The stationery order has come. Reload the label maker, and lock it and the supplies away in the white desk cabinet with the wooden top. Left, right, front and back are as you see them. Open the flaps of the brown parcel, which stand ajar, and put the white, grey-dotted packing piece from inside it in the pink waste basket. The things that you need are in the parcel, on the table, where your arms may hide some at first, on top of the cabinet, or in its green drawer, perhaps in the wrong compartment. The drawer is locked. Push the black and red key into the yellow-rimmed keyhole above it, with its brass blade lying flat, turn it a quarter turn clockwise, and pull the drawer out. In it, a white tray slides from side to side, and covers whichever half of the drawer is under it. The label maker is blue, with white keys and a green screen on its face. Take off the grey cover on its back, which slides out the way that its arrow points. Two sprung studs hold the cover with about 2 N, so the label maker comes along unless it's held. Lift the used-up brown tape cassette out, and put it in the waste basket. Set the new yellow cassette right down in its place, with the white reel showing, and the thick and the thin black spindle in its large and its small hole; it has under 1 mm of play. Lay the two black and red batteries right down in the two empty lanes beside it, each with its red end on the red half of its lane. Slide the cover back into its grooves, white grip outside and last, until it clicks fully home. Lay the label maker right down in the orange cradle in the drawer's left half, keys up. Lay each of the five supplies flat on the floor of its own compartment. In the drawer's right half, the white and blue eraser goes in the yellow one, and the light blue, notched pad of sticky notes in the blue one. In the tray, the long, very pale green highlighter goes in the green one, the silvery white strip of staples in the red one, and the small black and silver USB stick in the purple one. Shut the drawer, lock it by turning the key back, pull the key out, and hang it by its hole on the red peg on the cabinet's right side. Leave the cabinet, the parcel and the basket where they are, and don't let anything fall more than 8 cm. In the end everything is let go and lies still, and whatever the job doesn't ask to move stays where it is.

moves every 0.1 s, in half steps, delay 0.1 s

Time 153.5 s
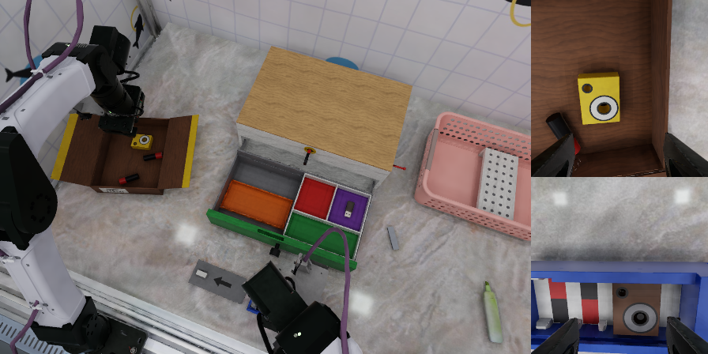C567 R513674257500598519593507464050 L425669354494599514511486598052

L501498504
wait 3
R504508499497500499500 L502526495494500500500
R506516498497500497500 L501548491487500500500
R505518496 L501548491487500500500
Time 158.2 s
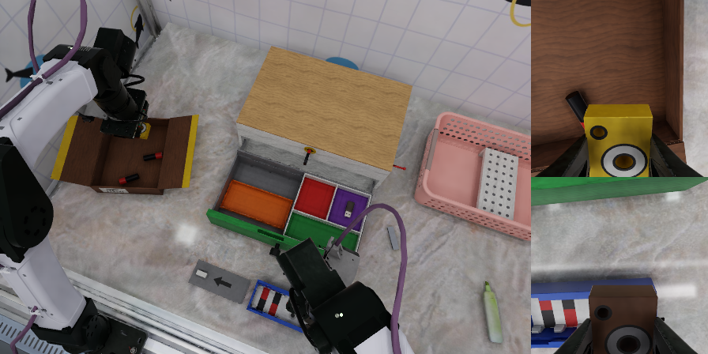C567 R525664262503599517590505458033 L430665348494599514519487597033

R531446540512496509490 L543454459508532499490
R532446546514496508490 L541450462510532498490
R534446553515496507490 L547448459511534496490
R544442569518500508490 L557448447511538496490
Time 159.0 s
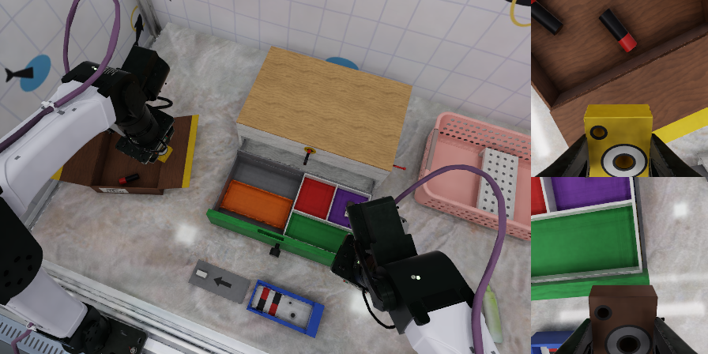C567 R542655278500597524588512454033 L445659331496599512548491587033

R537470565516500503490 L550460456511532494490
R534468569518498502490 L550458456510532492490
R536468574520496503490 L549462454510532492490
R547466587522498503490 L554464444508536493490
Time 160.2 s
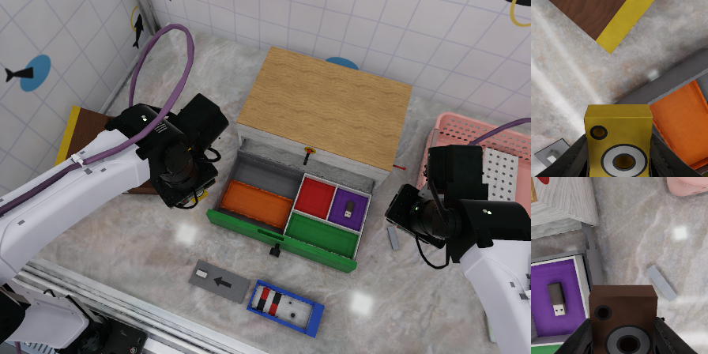C567 R566654301502594535585516450033 L467656308500599511580494560033

R549470571520500497490 L547476455507530491490
R551472569520498497490 L543478455507530491490
R551470571521498494490 L547478453507530491490
R565472579524498496490 L554480444505534492490
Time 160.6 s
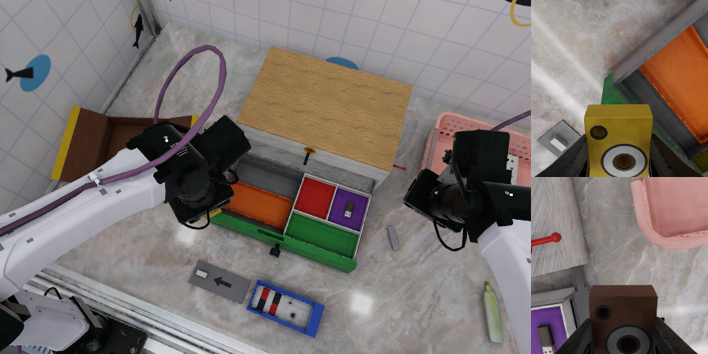C567 R575654307505593537585516449033 L474657301500599510587495549033

R556474567519500495490 L546478456507530489490
R557474564519498495490 L544482456505530490490
R557472569521498494490 L547486455505530490490
R568472575521498494490 L557488445505534490490
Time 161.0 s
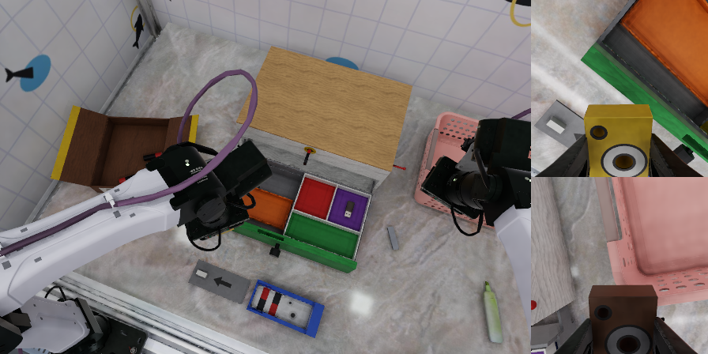C567 R584654314507591541584517448033 L480657293501599510593495536033

R557474564519500495490 L549488454505530490490
R561476563519498493490 L551494458503530490490
R559478562517498494490 L555500459503530490490
R569476573519498493490 L567504450503536490490
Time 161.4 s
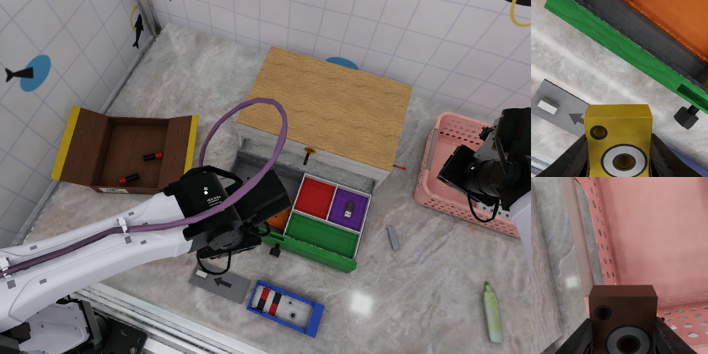C567 R595655322510589545584517448033 L486658284502600509598496522033

R557478556517498494490 L562500460503530490490
R556488548513498495490 L569498460504530488490
R554492549513498495490 L577496461505532483490
R562492560515498495490 L587498453505536483490
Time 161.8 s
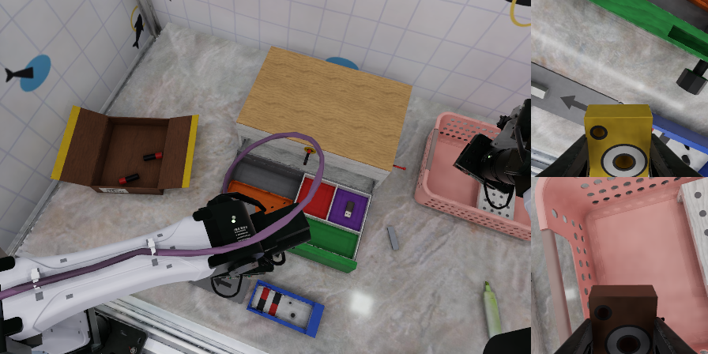C567 R604656328513587548583517447033 L491661276499600508600500509033

R548518544506498498490 L593504445503540484490
R529540528496498501490 L593506445503540484490
R507556514491496505490 L593508445502540482490
R496560508489496506490 L591510446502540482490
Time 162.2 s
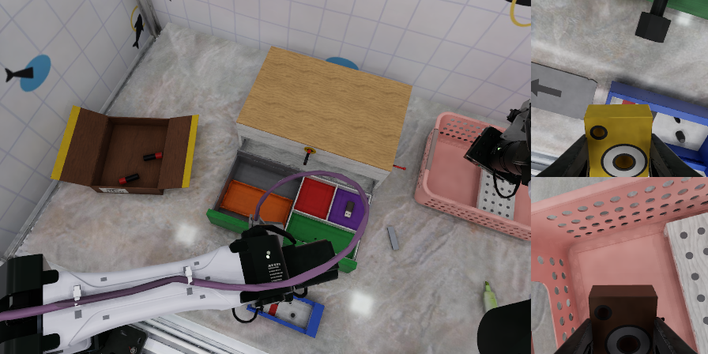C567 R612661334514587548583516447033 L500665266499600508600502491033

R494554506491496505490 L587512451499536481490
R496540508495498504490 L580510458499532481490
R498526511497498503490 L572506465499528481490
R498512513 L563496475499522481490
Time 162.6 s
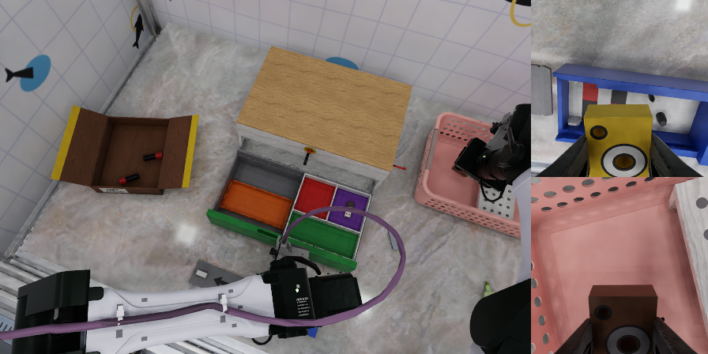C567 R612673332511591540583514446033 L507670258499600507597503476033

R498508513 L555498482499518481490
R497508510501498502490 L549500489498512482490
R496510508 L543504491498510482490
R496514508 L542504491498510482490
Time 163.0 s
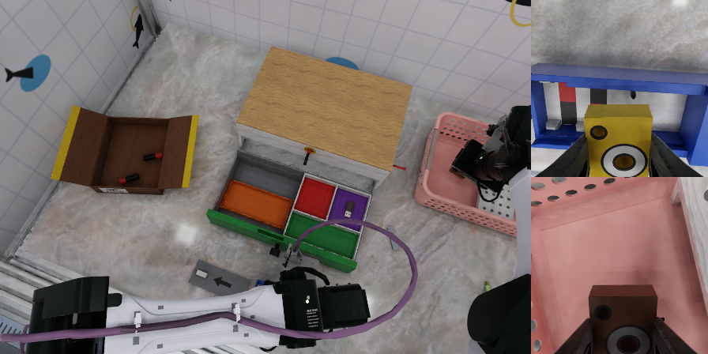C567 R612676332511592539583514445033 L510673256500600508595502470033

R496514508501498502490 L539506490498510484490
R496516508 L534510488499510485490
R496520508499498503490 L529514487498508488490
R496520508 L528510488498508488490
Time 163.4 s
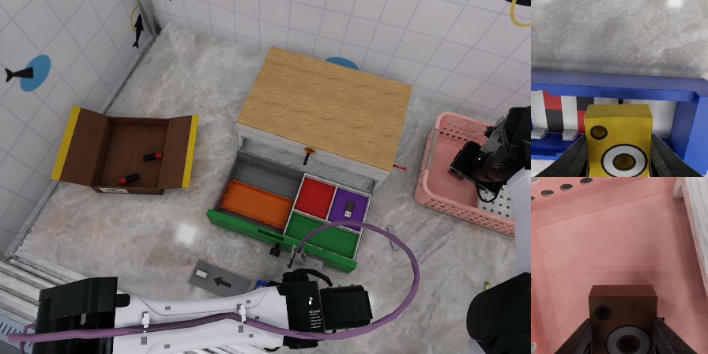C567 R612677332510592538583513445033 L512675256502600508595500469033

R496514508 L524504491498508488490
R497500510 L523500492498506488490
R498492511 L523498492498506488490
R498492511 L521498492498506488490
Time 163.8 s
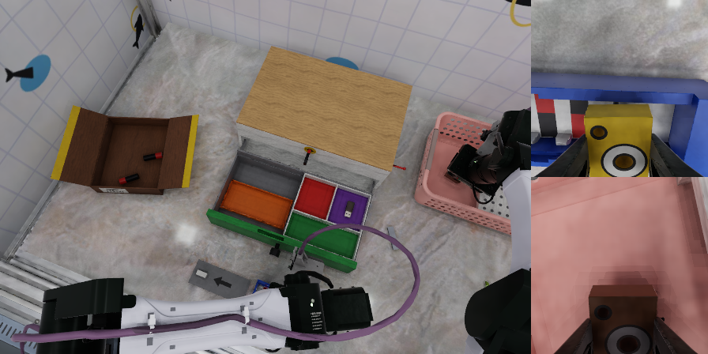C567 R612680332510593536583513445033 L513676255503600508595500469033

R498492511 L521498492498506488490
R498492511 L519496493498506490490
R500492511 L515494495499506492490
R499494509 L511492496500504494490
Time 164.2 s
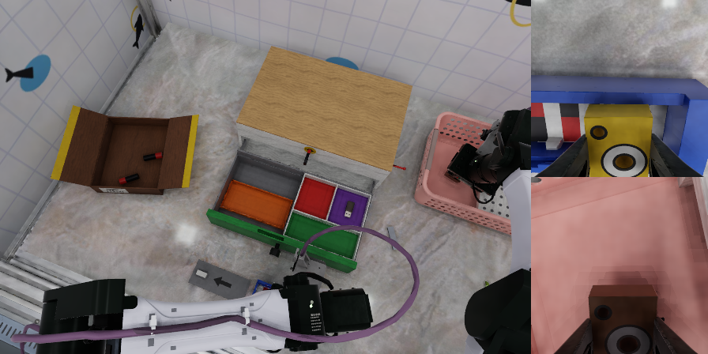C567 R612680332509592537583514446033 L515677255506600507594497467033

R498498505 L506494498
L502494499
L498494501
L498494501
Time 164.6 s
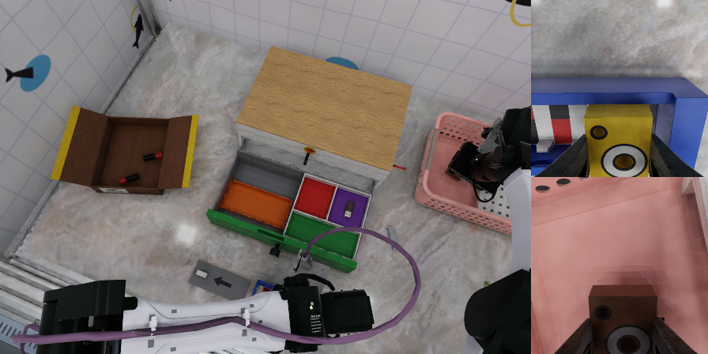C567 R612679333509592538583514446033 L515677254507600507594495466033

L498494501
L501492502
L501492502
L501492502
L501492502
L500492500
L500492500
L500494500
hold
